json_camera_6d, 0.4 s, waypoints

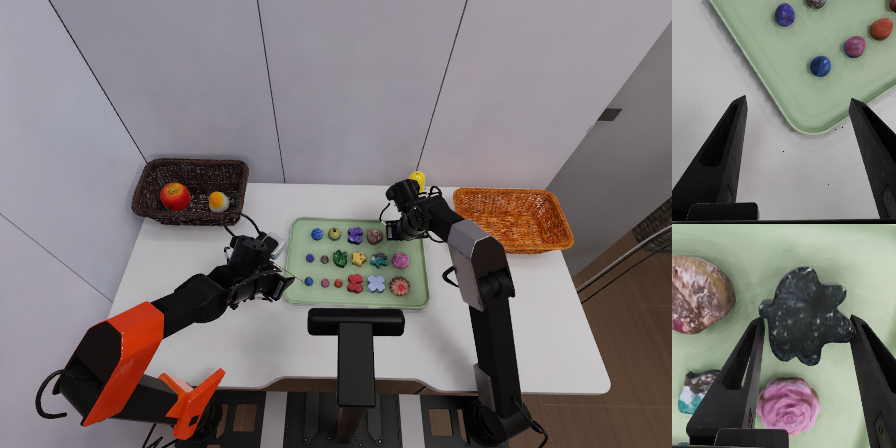R 180 30 1026, -4 21 98, 100 -6 5, 47. L -128 111 862, 36 -4 93, 83 47 -30, 60. Camera 900, 2 -56 -83
{"right": {"position": [0.180, 0.030, 1.026], "rotation": [-0.069, -0.977, 0.202, 0.997, -0.060, 0.049], "gripper": 0.047}, "left": {"position": [-0.128, 0.111, 0.862], "rotation": [0.424, -0.882, -0.208, 0.829, 0.470, -0.303], "gripper": 0.060}}

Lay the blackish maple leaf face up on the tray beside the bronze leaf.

{"right": {"position": [0.171, 0.036, 1.034], "rotation": [-0.085, -0.974, 0.209, 0.996, -0.075, 0.056], "gripper": 0.001}, "left": {"position": [-0.144, 0.110, 0.857], "rotation": [0.398, -0.891, -0.218, 0.844, 0.448, -0.293], "gripper": 0.060}}
